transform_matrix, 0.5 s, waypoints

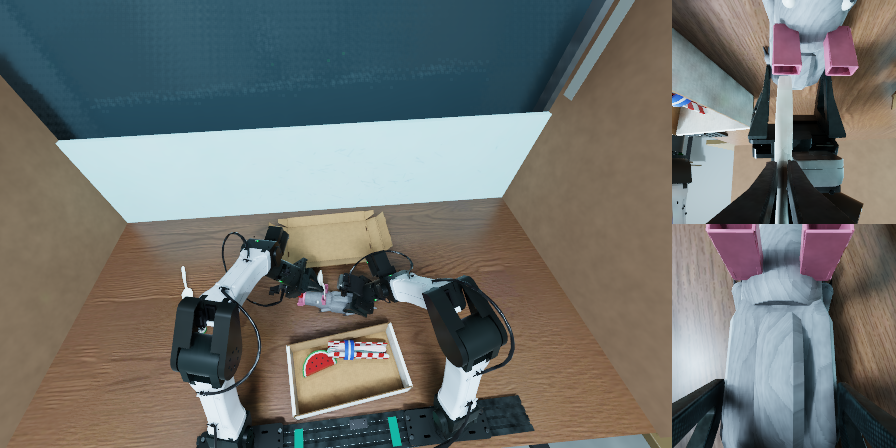R 340 -43 34, 16 64 -75, 97 -26 -1, 62. L 335 40 143, -11 -74 -66, 99 -17 3, 7. Camera -45 9 872, 65 -4 -76, -8 -100 -2
right matrix: 0.197 0.966 0.165 0.340 0.725 -0.257 0.639 -0.043 0.660 -0.006 -0.751 0.034; gripper: 0.062
left matrix: 0.129 0.986 -0.108 0.335 0.650 -0.166 -0.741 0.040 -0.749 0.025 -0.662 0.143; gripper: 0.007

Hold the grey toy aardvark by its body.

right matrix: 0.204 0.967 0.152 0.337 0.729 -0.254 0.636 -0.044 0.654 -0.019 -0.756 0.030; gripper: 0.021
left matrix: 0.112 0.986 -0.123 0.339 0.664 -0.166 -0.729 0.040 -0.739 0.000 -0.674 0.127; gripper: 0.000
